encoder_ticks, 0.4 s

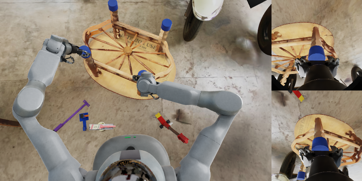R joints 41 57 -78 103 -32 8 -67, 571 -83 437, 51 -2 -86, 3 100 0, 95. L joints -44 -55 105 -44 86 -32 -35, 763 319 443, 45 -28 -85, 53 85 0, 96. Camera 149 -5 1426, 31 -3 -95, -1 -100 2
2515,2702,1156,3217,1688,2140,1282,95,1551,1417,3247,1551,3030,1680,1651,96

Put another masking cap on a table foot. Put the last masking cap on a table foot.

2567,2679,1184,3281,1743,2138,1227,96,1455,1467,3286,1457,3025,1656,1658,96
